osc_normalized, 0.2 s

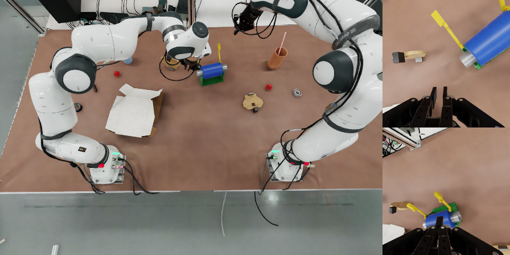R 640 -237 288, 6 37 -93, -14 -92 -37, 1. L 482 36 191, 22 17 -96, -41 -88 -25, 17. Camera -151 9 1051, 30 1 -95, -1 -100 -1

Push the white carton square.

[0.002, 0.002, 0.000, 0.000, 0.000, 0.000, 0.97, -0.099, 0.039, -0.017, 0.080, 0.012, 0.031, 0.51]
